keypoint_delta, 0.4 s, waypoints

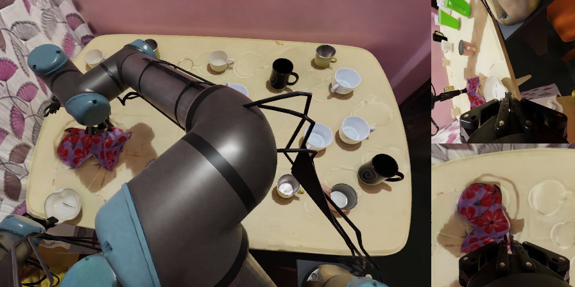R -373 718 377, 0 100 0, 16 0 99, 9. L -473 702 83, 25 80 54, -40 59 -70, 1. Camera 746, -4 92 40, 100 4 0

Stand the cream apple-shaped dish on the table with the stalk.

R503502520501500508499500491 L503502522502498503498503497
